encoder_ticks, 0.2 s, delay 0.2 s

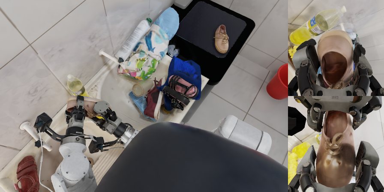R joints -88 -74 54 -119 -157 13 36, 455 -105 206, 97 2 22, -18 -48 86, 81. L joints 58 -89 -60 -106 27 32 -37, 511 -84 234, 68 -69 -23, -26 -53 81, 66. Camera 152 -14 892, 24 -34 -91, -81 -58 0
1043,1211,2663,694,263,2201,2457,81,2708,1037,1369,842,2356,2411,1627,66

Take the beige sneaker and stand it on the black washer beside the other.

1023,1228,2664,679,262,2212,2459,40,2722,1052,1364,808,2354,2422,1617,87
